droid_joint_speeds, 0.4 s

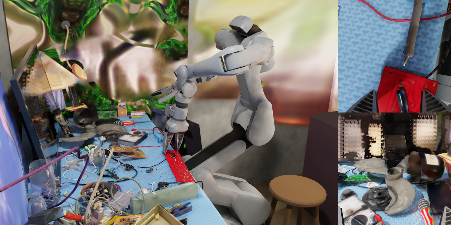R joints -144 5 8 -168 5 -25 6, 355 -260 179, 93 -1 -36, -2 -100 -2, 119. L joints -30 49 117 -129 -81 59 4, 398 86 31, 14 -18 -97, -98 -18 -10, 54. Camera 965 1626 817, -32 -88 -34, -94 34 0

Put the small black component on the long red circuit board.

[0.00, 0.00, 0.00, 0.00, 0.00, 0.00, 0.00, 0.01, -0.04, 0.02, -0.01, -0.02, -0.03, 0.02, -0.02, 0.51]
